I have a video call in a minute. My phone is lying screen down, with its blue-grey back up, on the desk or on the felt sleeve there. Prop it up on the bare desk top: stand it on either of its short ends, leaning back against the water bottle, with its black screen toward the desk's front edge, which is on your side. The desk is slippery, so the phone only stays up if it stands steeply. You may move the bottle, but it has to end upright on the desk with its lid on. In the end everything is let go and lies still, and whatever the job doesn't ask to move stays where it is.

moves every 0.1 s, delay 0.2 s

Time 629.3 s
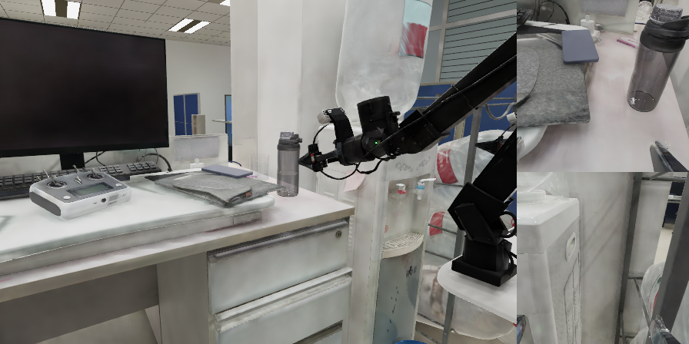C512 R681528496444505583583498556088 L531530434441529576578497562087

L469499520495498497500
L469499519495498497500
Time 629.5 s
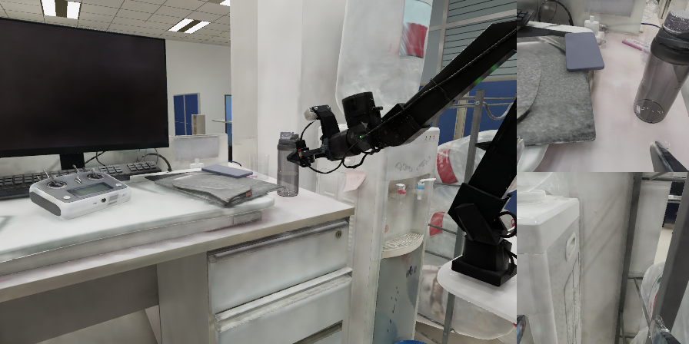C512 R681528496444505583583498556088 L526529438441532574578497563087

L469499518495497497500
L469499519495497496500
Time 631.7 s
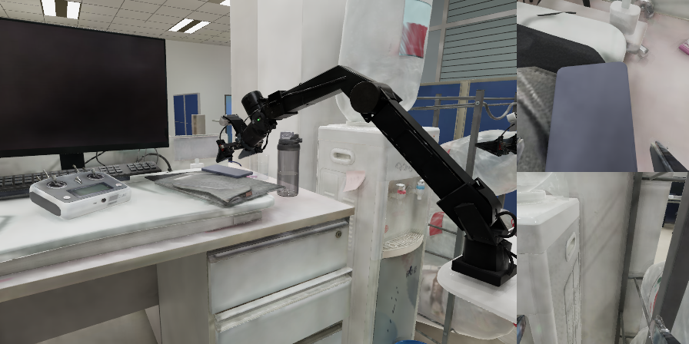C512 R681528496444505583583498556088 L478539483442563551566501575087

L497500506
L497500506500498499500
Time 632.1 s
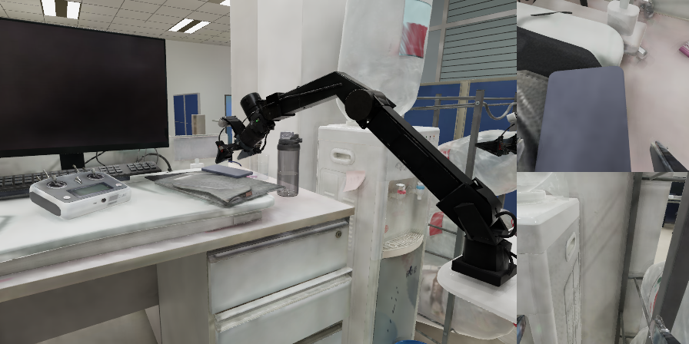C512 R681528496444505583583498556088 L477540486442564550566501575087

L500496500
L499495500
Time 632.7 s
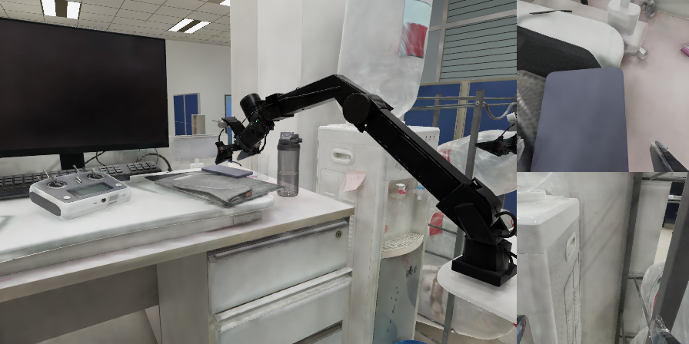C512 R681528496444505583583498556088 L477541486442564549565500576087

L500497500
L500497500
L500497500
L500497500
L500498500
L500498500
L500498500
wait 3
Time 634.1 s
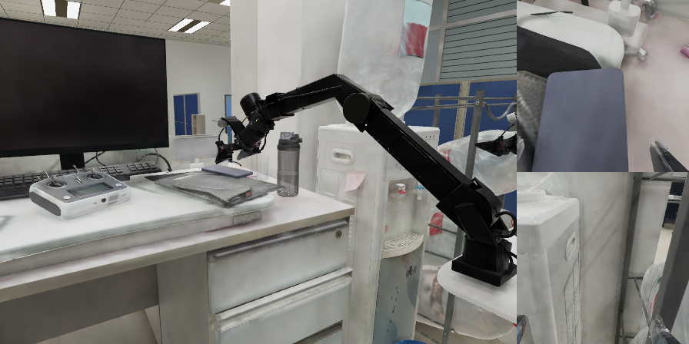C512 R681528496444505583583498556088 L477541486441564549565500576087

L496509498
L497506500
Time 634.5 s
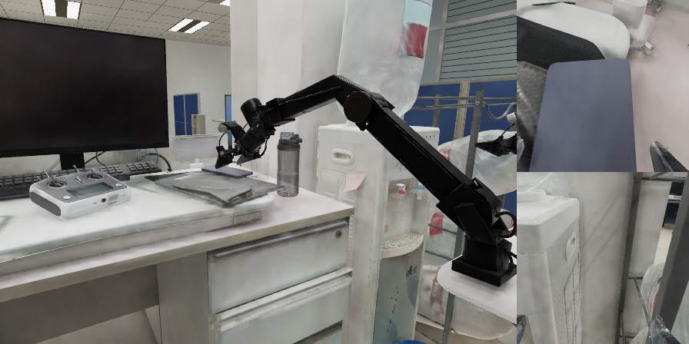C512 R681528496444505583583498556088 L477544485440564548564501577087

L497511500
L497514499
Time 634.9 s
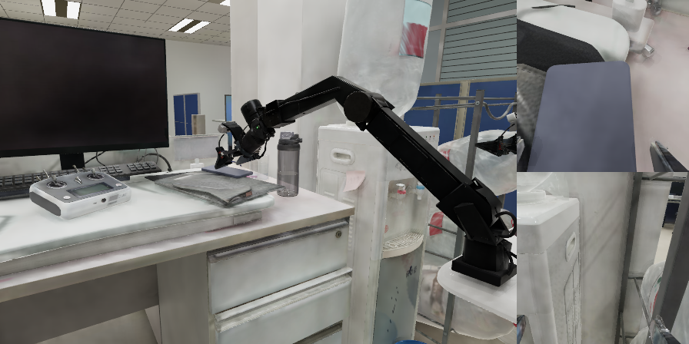C512 R681528496444505583583498556088 L477545486440563549564501577087

L498508499
L498507499
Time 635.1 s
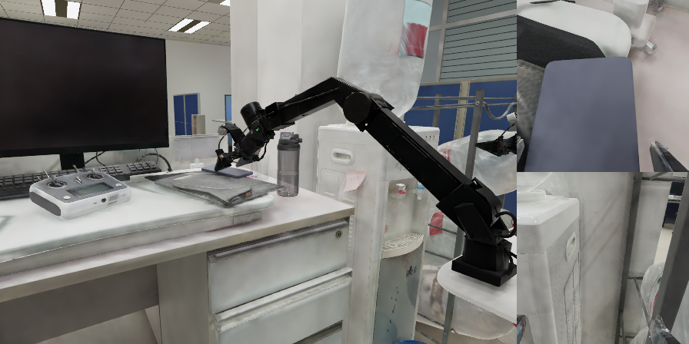C512 R681528496444505583583498556088 L476546485440563549564501577087

L499507499
L499508499
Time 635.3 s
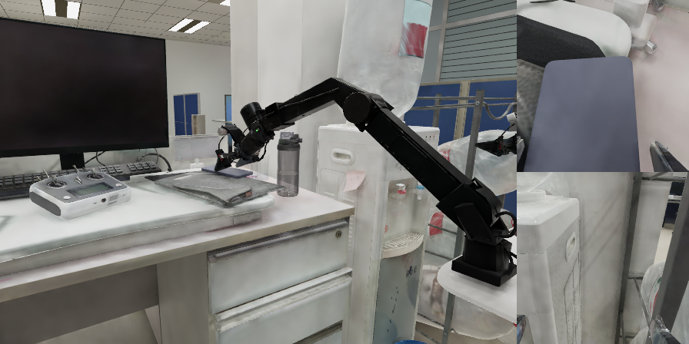C512 R681528496444505583583498556088 L476546485440563549564501577087

L499507499
L499504499
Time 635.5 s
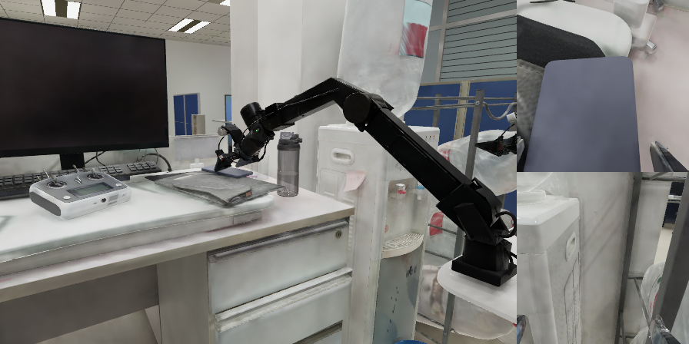C512 R681528496444505583583498556088 L476547485440563549564501577087

hold
hold
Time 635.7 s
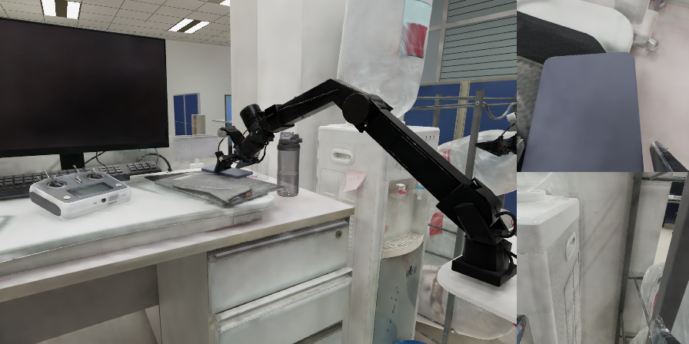C512 R681528496444505583583498556088 L476548485440563549564502577087

hold
hold
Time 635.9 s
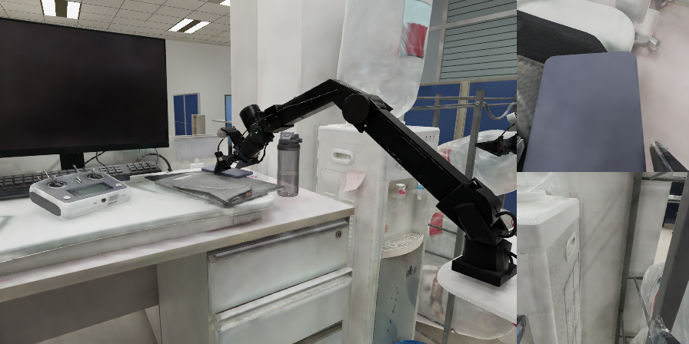C512 R681528496444505583583498556088 L476548485440563548564502577087

R500500500500500500460 L500501500500500500460
R500500500500500500460 L500500500500500500460
R500500500500500500473 L500500500500500500460
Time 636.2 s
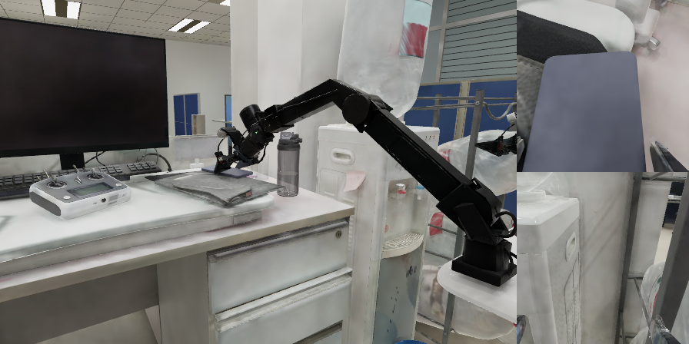C512 R681528496444505583583498556082 L476548485440563548564502577083

R500500500500500500492 L500500500500500500460
L500500500500500500460
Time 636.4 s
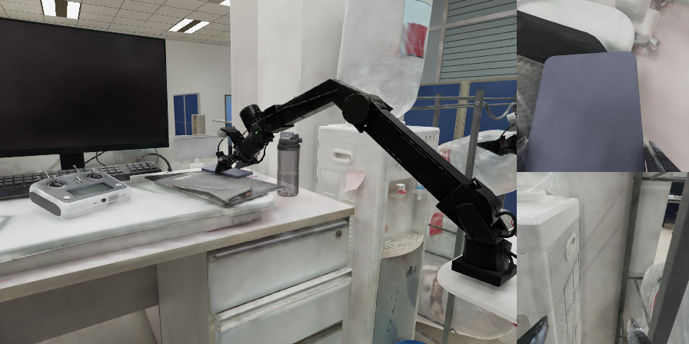C512 R681528496444505583583498556053 L476548485440563548564502577079

hold
hold
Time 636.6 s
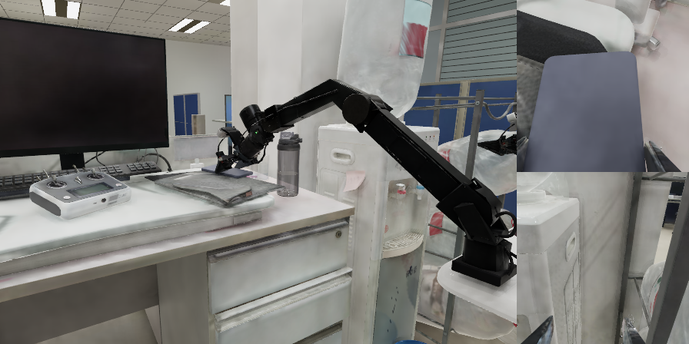C512 R681528496444505583583498556049 L476548485440563548564502577079

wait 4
R491498497504495495500 L500492499
R482495493509491490500 L500483497500501500490
R478491492512489489500 L504475486500503499490
R481488493512490491500 L506468476501505500490
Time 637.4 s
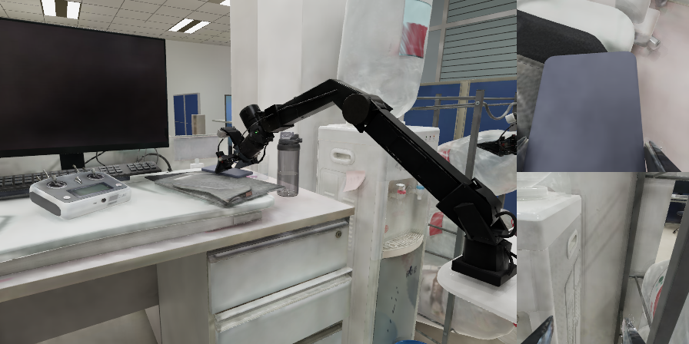C512 R679529495442506581581494558049 L476548485440564548564502577079

R484488494511492493500 L505462474503505501490
R483488493511492493500 L511467476504505502490
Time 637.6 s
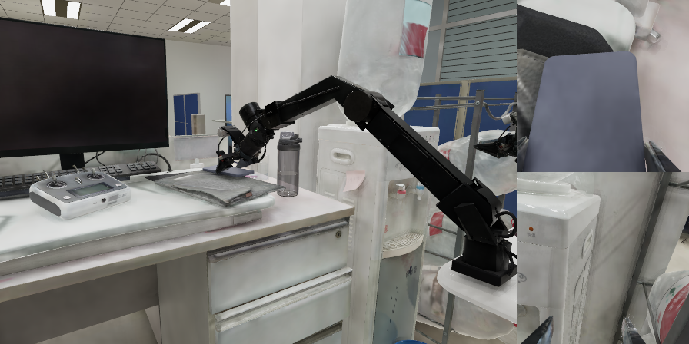C512 R675529494437507577576484563049 L478546482443566548566502575079

R482489493511491493500 L520474477503505502490
R483489494511492493500 L524479478503506502490
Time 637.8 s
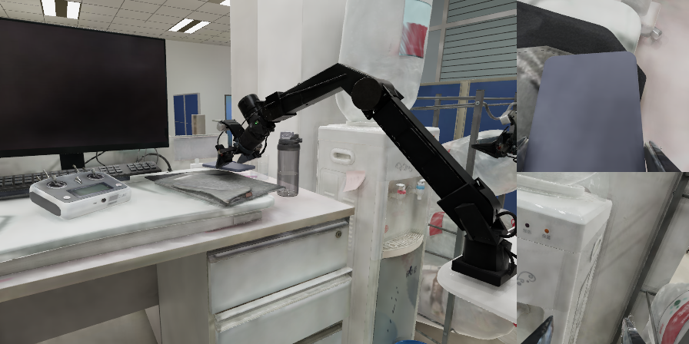C512 R672528493433506574571477566049 L479542475444567549567501574079

R482489493512491494500 L524480479503506503490
R481489492512491494500 L523480477504505503490
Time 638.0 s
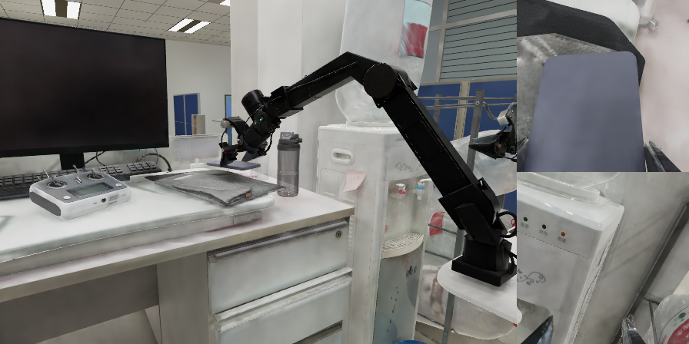C512 R669528492430506571566470568049 L483540470447568551569501572079

R481489492512491495500 L523482478504505503490
R481489492512492495500 L525483481504505503490
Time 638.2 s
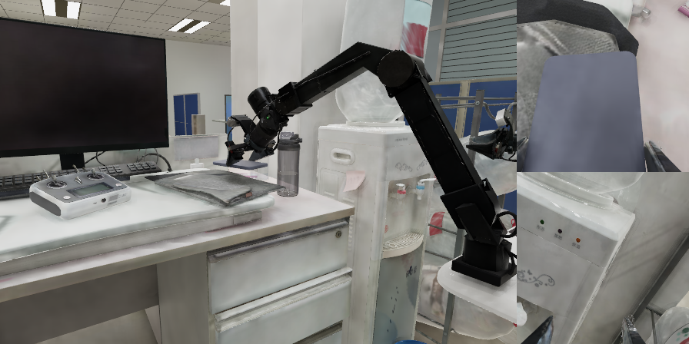C512 R665527490426506567560462570049 L488539465449568552572500570079

R480490492513492495500 L527485482503506503490
R480490492513492495500 L529486483503507503490
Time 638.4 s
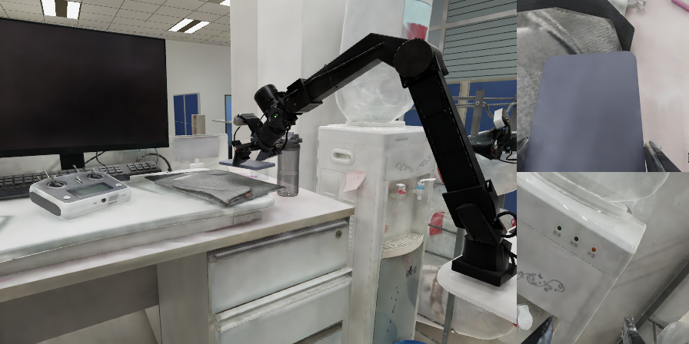C512 R662527489422506563554456571049 L493538460450568554573500568079

R480490491513492496500 L530487486503508503490
R479491490513491496500 L532488488503508502490
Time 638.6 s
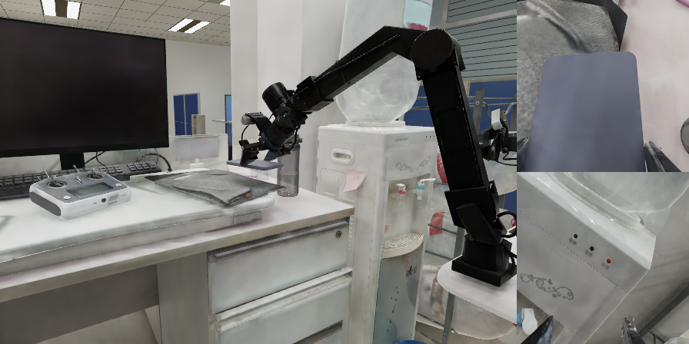C512 R658527487419506559548449571049 L499537456452568555575500566079

R480491490512491497500 L532489491503508502490
R479491489513492497500 L535491494503509502490
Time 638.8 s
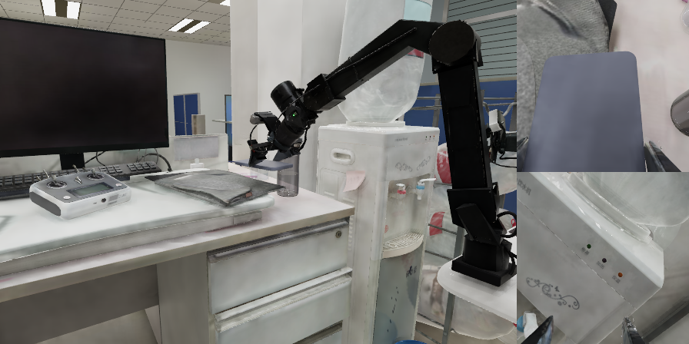C512 R654526486417505555542442570049 L505536452454568557578500563079

R478492488513492497500 L537492495503510502490
R478493489513492497500 L537493497503510502490
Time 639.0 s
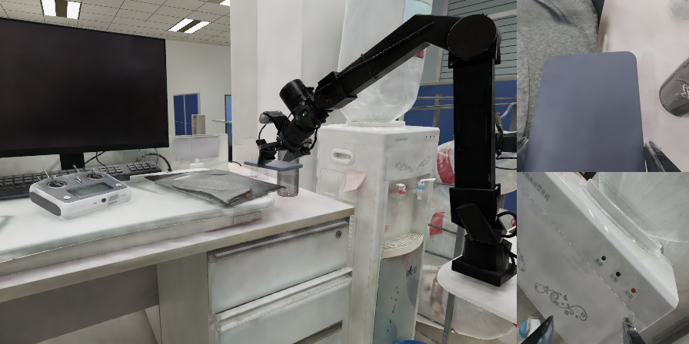C512 R650526484414506550536436568049 L511536449456568559580500559079

R478494489513492498500 L536492497503510502490
R477494487514492498500 L537493497503510502490
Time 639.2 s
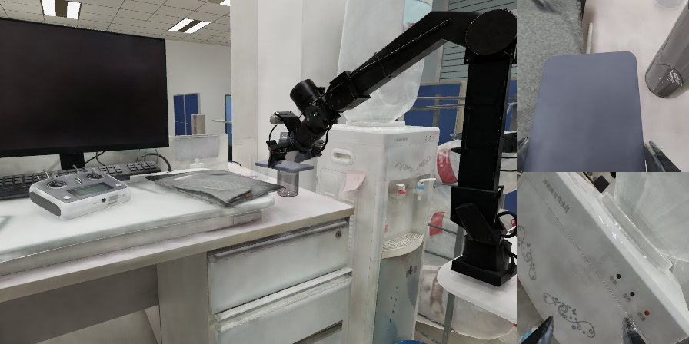C512 R646526482411506545529430566049 L518536447460568561584500555079

R478494486513492499500 L537494497503510501490
R478495485513492499500 L537495496503510501490
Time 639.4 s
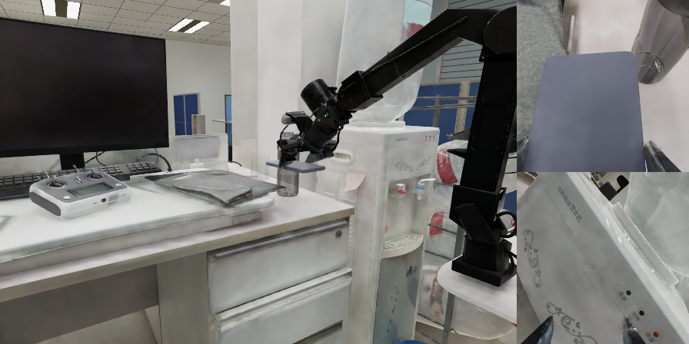C512 R642527480409505541524425562049 L525536445463567564587500550079

R477497484513491499500 L538496495502511501490
R477497484513491499500 L538497495502511500490
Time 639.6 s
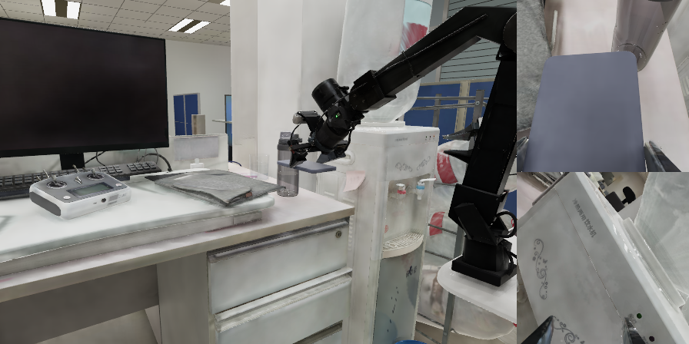C512 R638527477407505537519420557049 L532536444466567566589500545079

R476497483514492500500 L539497496502510500490
R476498481514492500500 L540498496502510500490
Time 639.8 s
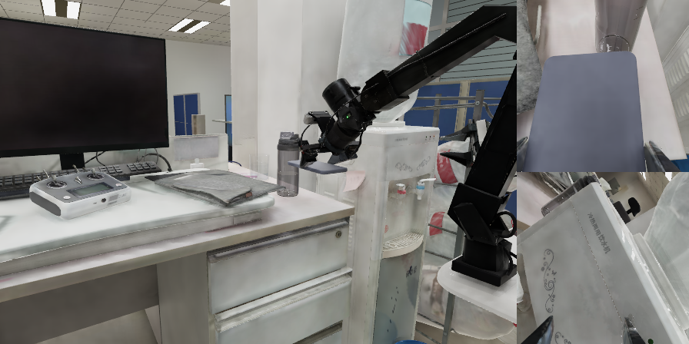C512 R634528474405505532513416553049 L539536442470567568592500540079

R477498482513492500500 L538498495502510500490
R477499481513492500500 L537498494501510500490
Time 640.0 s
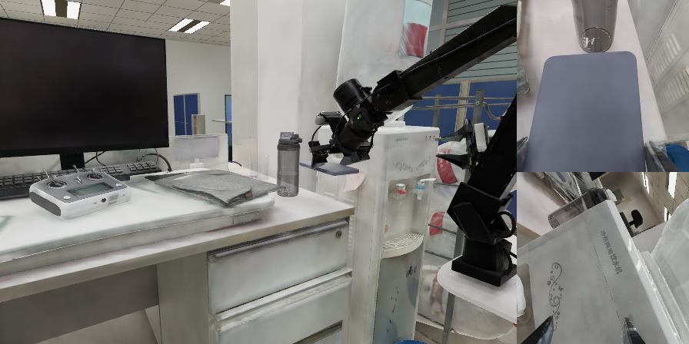C512 R629529471404504526509412547049 L546536441474566570594500534079

R476501479513492500500 L538498494501510500490
R476502478513492500500 L538498494501510500490
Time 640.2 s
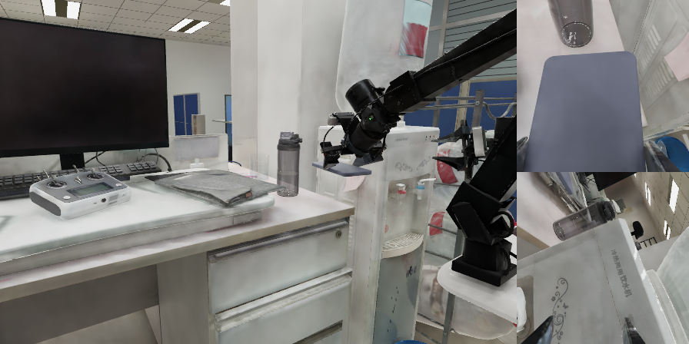C512 R624529468402504522506409540049 L553537439478566572596500529079

R476501477513492501500 L537499494501509500490
R476502476513492502500 L538500493501508500490
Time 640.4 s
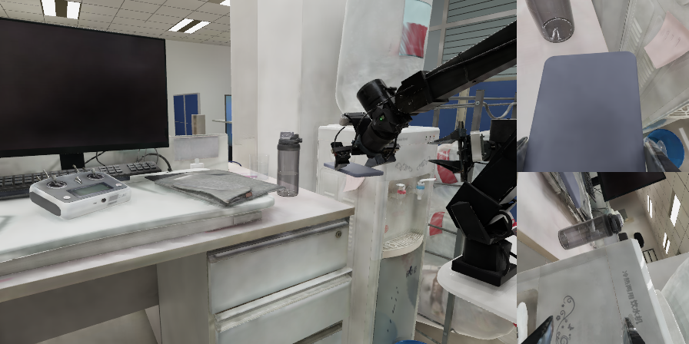C512 R620531464401504517502406534049 L560537437483566573597500522079

R477503476513492502500 L537500493501508499490
R476503475513492502500 L530499494501507499490
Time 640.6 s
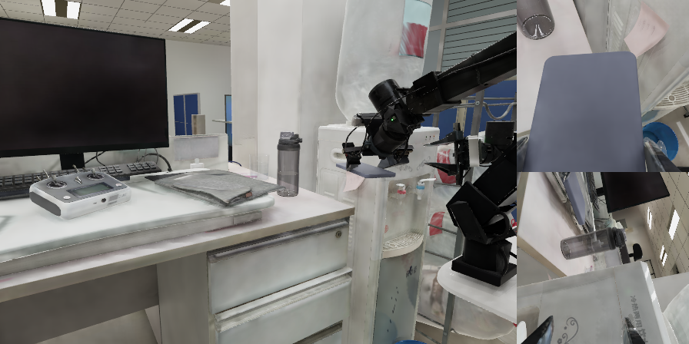C512 R615532460401503512500404526049 L568537436488566574599501516079

R474503473513492502500 L525499496501505499490
R474504473513492501500 L522499497501504500490
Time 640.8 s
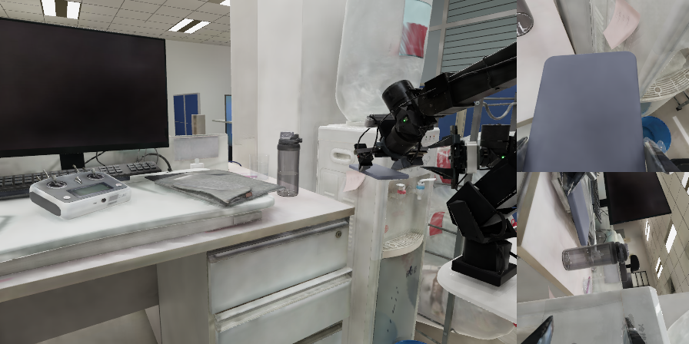C512 R610534455400503507499402519049 L574537434492566574599501510079

R472503478511493501500 L513498499
R471502483508495501500 L504497500
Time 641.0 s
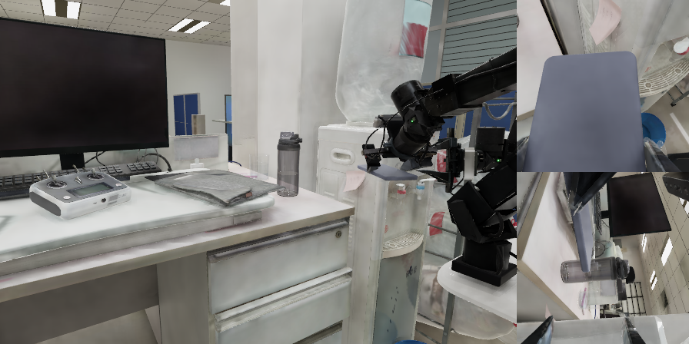C512 R605535450400502502498401511049 L579538433495567574600501506079

R474504486506496500500 L499497501
R479503489505497500500 L500497502
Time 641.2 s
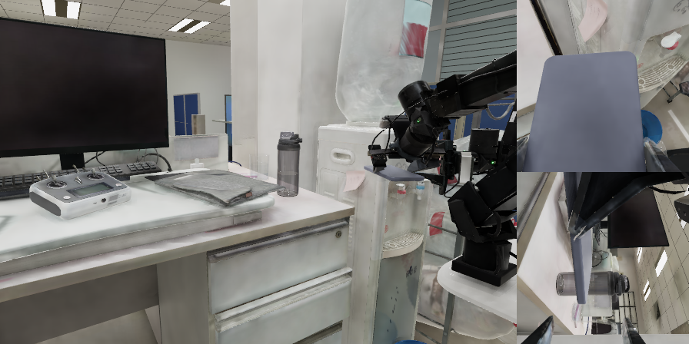C512 R599536447400502498498400505049 L582538433496567574600501504079

R482501493503498500500 L500497502
R485500496 L500496502
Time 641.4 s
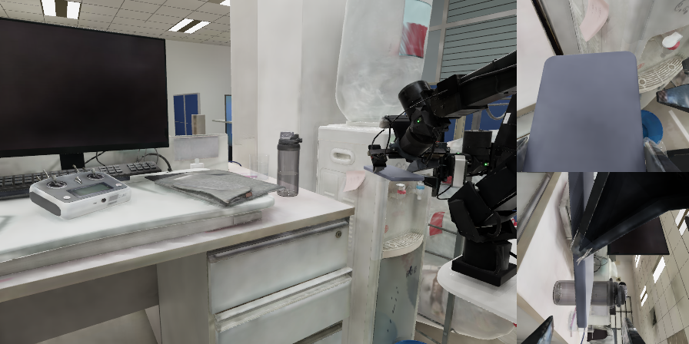C512 R594537444400502496498400501049 L582538432496567574600501505079

R488500497 L500496502
R490500498 L500497502
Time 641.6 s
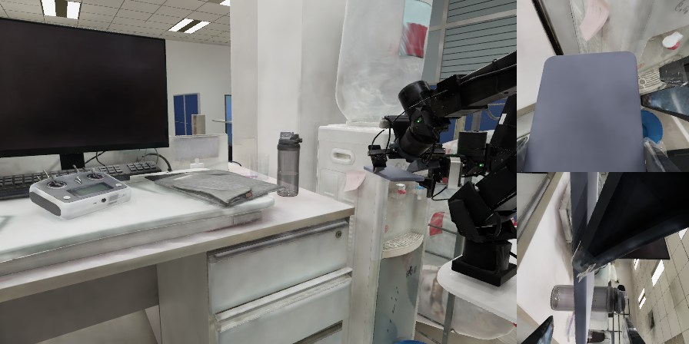C512 R591537443400502495498400500049 L582538432496567574600501505079

R491499498 L500497502
R492498498 L500497502
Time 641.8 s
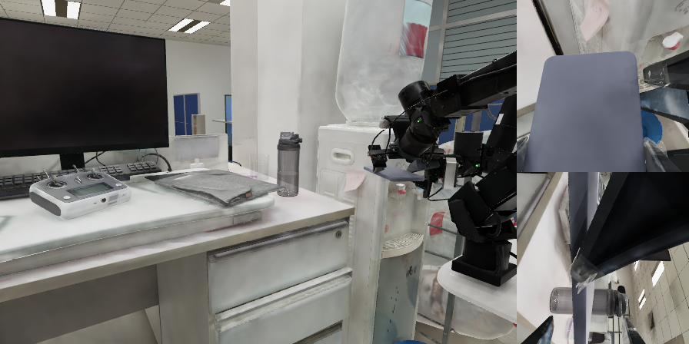C512 R589537443400502495498400500049 L582538432496567574600501505079

R492499498 L500498501
R492499498
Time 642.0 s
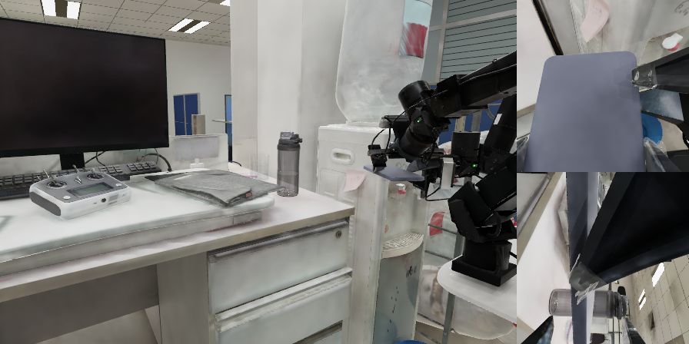C512 R587537443400502494498400500049 L581538433496566575600501505079

R494499498
R497498499
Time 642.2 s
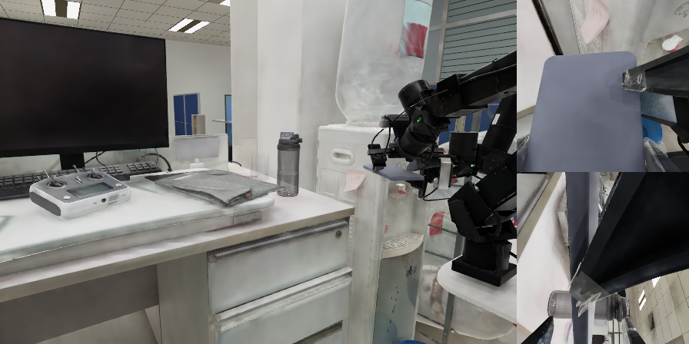C512 R586537443400502494498400500049 L581537433496566575600501505079

R499498499
hold
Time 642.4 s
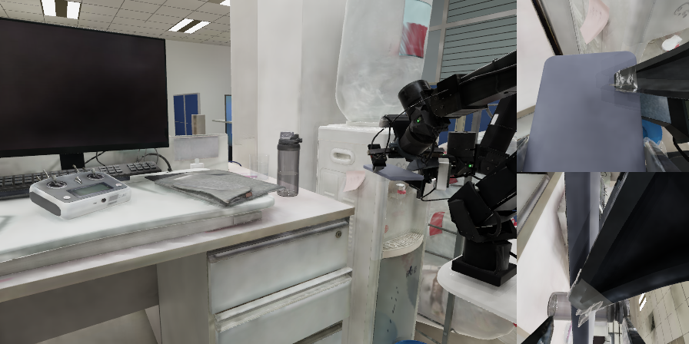C512 R585537443400502494498400500049 L581537433496566575600501505079

hold
R500498499
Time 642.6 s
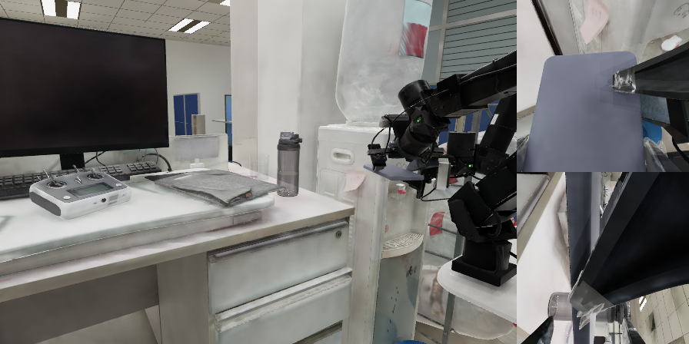C512 R585537443400502494498400500049 L581537433496566575600501505079

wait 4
R500499500500500501460
R500499500500500500460
R500499500500500500463
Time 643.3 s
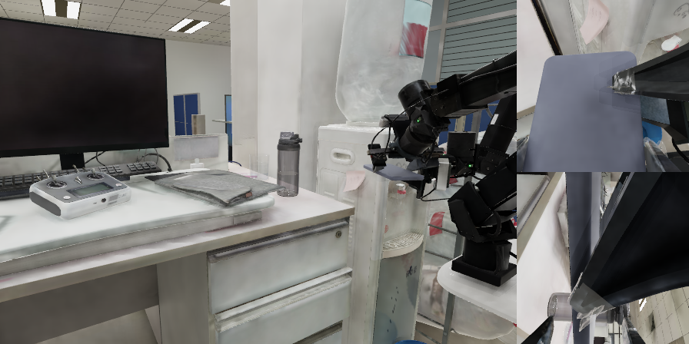C512 R585537443400502494498400500043 L581537433496566575600501505079

R500500500500500500482
R500498500500500501491
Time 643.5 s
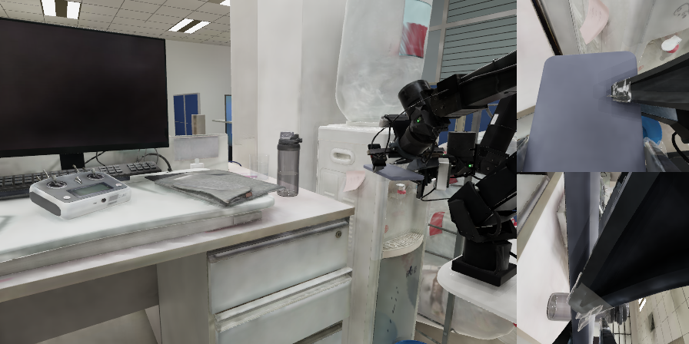C512 R585537443400502494498400500013 L581537433496566575600500505079

R500498500500500501491
R500498500500500501491
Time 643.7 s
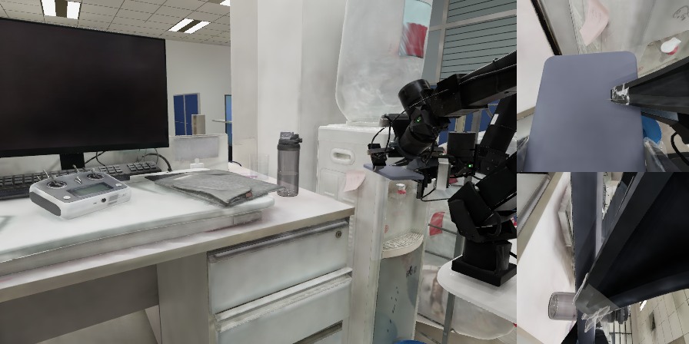C512 R585538443400503494497400500009 L582537433496565575600500505079

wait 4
L500501499500500500514
L500501499500500500510
L500501500499500500509
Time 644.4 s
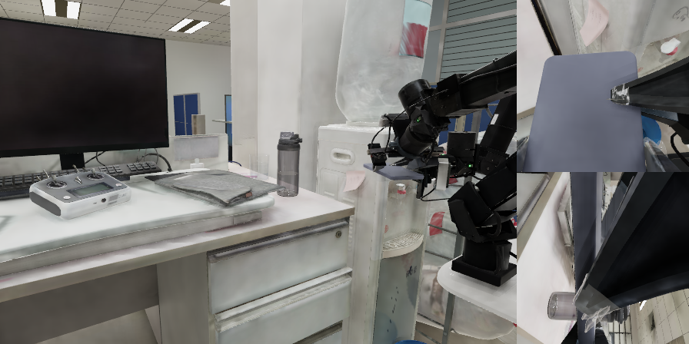C512 R585537443400502494498400500009 L582537433496565576600500505079

L500502499
L500502499
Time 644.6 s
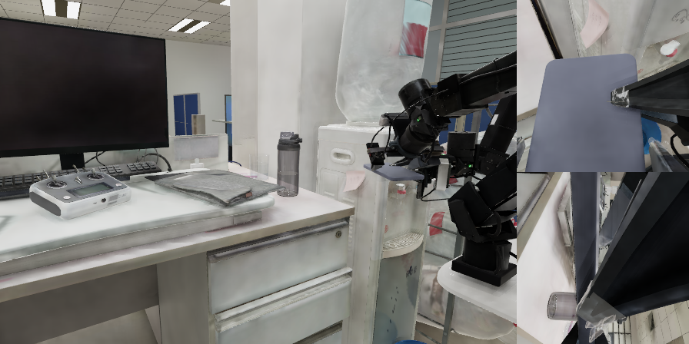C512 R585537443400502494498400499009 L581536433496565576600500505086

L501502498
L501501499
